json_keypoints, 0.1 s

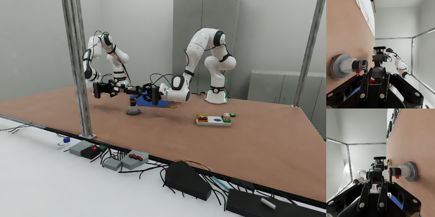R 571 -75 174, -2 100 1, -1 1 -100, 32. L 556 87 171, 8 -100 0, -1 0 100, 41. Camera 1665 804 487, -85 -41 -32, -43 90 0
{"right": {"points": [573.9, -194.7, 172.7, 571.7, -75.0, 200.3, 570.9, -74.4, 148.0]}, "left": {"points": [546.4, 206.6, 171.7, 555.6, 86.9, 201.8, 555.9, 87.1, 141.1]}}

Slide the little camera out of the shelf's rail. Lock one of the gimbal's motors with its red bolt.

{"right": {"points": [569.6, -197.4, 171.5, 566.1, -77.5, 182.2, 565.7, -77.4, 162.2]}, "left": {"points": [546.3, 206.9, 172.0, 555.7, 87.2, 181.9, 555.8, 87.3, 161.5]}}
